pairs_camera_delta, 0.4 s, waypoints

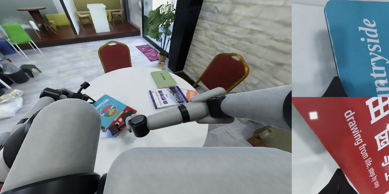R -95 152 611, -22 33 92, -50 -85 19, 0. L -347 34 687, 57 26 78, 72 29 -63, 0. Base. Camera 590, 0 -69 -72

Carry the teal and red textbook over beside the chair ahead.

R: position x=-12 y=-17 z=-6 rotation rx=+2.1 ry=-1.7 rz=+1.0 | L: position x=+16 y=+9 z=-1 rotation rx=-1.2 ry=+3.0 rz=-0.9 | base forward=+0 left=+0 turn_left=+0.0
